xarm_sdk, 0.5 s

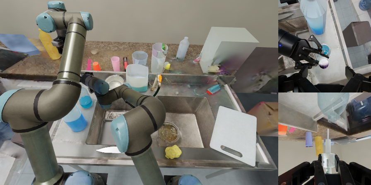R 624 423 288, 61 73 -30, -73 67 12, 31. L 634 427 394, -14 4 -99, 26 97 1, 87. Camera -57 2 951, 63 0 -77, 3 -100 3
right.set_servo_cartesian([623.6, 423.1, 287.9, 157.8, 70.8, -153.3])
right.set_gripper_position(299)
left.set_servo_cartesian([633.8, 427.0, 393.7, 179.6, -8.2, 164.9])
left.set_gripper_position(847)

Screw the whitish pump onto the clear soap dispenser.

right.set_servo_cartesian([616.1, 433.2, 278.6, 156.1, 72.0, -154.1])
right.set_gripper_position(2)
left.set_servo_cartesian([633.8, 427.1, 393.8, 179.6, -8.2, 164.9])
left.set_gripper_position(850)
